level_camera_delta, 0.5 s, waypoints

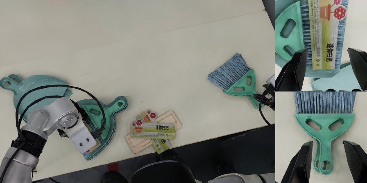R 385 873 246, -42 77 49, 76 0 65, 43. L -171 833 124, 2 99 -10, -82 -5 -57, 56. Camera 937, 0 96 27, 100 0 0

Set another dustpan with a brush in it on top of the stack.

R500500500500500500501 L480501510500473499499
